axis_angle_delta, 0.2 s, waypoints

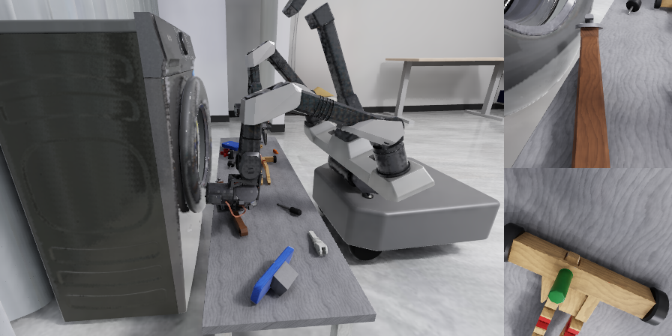R 247 -200 395, -10 52 -85, -92 -37 -12, 33. L 417 258 324, 16 -74 -65, -98 -21 -1, 19. Camera 451 1023 770, -12 -92 -37, -99 13 -1

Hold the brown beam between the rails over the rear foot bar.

right position: -1.1 1.8 2.5; rotation: -0.31 -0.27 0.91 18.1; gripper: 3.4
left rotation: -0.13 0.99 0.05 0.1; gripper: 0.0
